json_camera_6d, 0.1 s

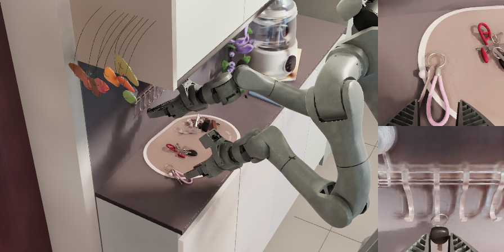R -124 -46 1999, -70 21 68, 51 -52 69, 18. L 11 151 1919, -53 29 80, 66 -44 60, 40. Camera 1327, 0 -80 -60
{"right": {"position": [-0.124, -0.046, 1.999], "rotation": [-0.497, -0.828, -0.257, 0.508, -0.519, 0.688], "gripper": 0.018}, "left": {"position": [0.011, 0.151, 1.919], "rotation": [-0.529, -0.848, -0.042, 0.664, -0.444, 0.602], "gripper": 0.040}}

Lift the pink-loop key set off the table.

{"right": {"position": [-0.124, -0.045, 1.999], "rotation": [-0.498, -0.827, -0.259, 0.506, -0.520, 0.688], "gripper": 0.014}, "left": {"position": [0.010, 0.152, 1.920], "rotation": [-0.529, -0.847, -0.042, 0.664, -0.444, 0.601], "gripper": 0.039}}
